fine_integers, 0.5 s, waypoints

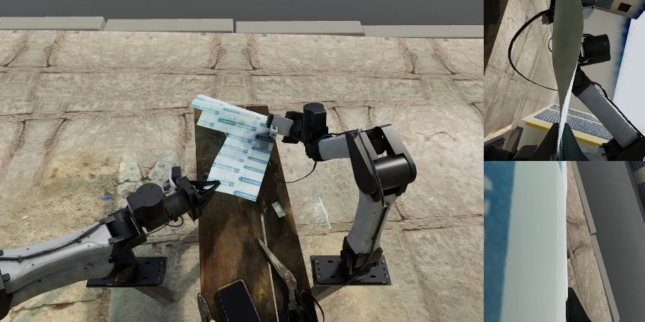R 470 -136 93, 76 50 -42, 59 -24 77, 2. L 173 60 191, 56 -81 -17, 29 1 96, 3. Camera -180 -7 873, 53 0 -85, -1 -100 0
47008,-13617,9301,17256,17702,15375,197,17329,5967,19074,15881,7209,2634,283

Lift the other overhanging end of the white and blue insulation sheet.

46635,-11857,6720,16442,18973,15661,0,17717,5590,18052,15972,7669,2812,0
